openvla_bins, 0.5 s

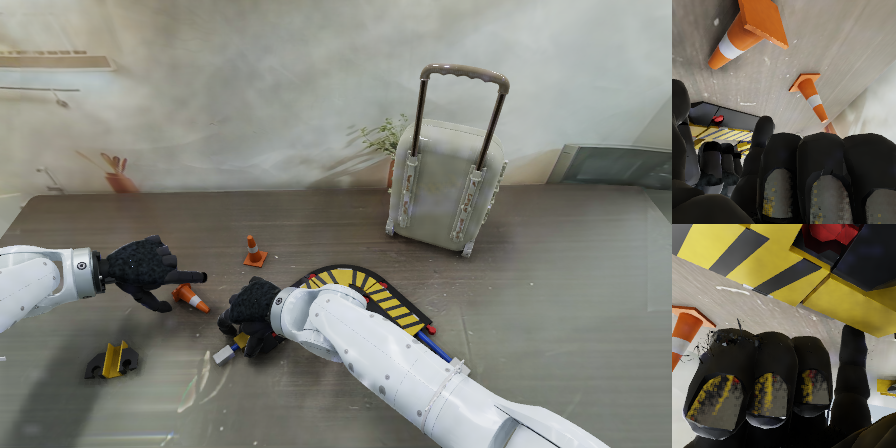R -171 216 734, -36 84 39, 67 53 -52, 41, tips -2 -134 202, 1 -182 195, 3 -134 103, 12 -132 88, 23 -131 82. L -297 120 741, 22 65 73, 72 -62 33, 58, tips -52 126 191, -45 194 187, -32 128 99, -19 132 92, -5 139 85. Camera 700, -2 -67 -74

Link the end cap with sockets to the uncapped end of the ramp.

128 118 116 128 128 128 125 128 128 128 128 128 128 128 128 128 128 128 128 128 128 128 85 157 102 159 112 146 133 133 132 127 132 123 127 128 128 128 128 128 128 128 128 128
